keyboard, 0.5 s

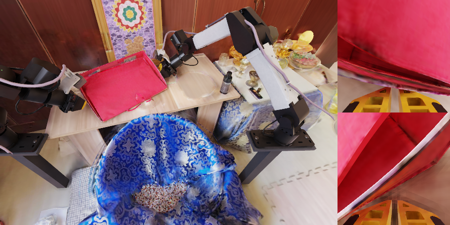R -49 490 692, -80 59 -13, -16 0 99, 4. L -329 456 460, 41 75 51, 79 -2 -61, 5. Camera 507, 1 74 67, 100 -1 0

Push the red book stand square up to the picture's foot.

R> d37 r2 w15 e9 L> d6 w60 i2 e10
